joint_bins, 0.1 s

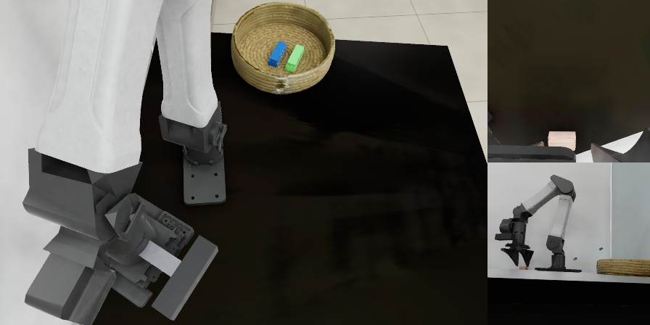R joints -114 79 41 -51 0 -78, -118 -160 28, -1 -1 -100, -58 -81 1, 63. Camera 46 -299 540, 4 45 -89, 100 -8 0

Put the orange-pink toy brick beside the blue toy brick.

128 127 128 128 128 128 215
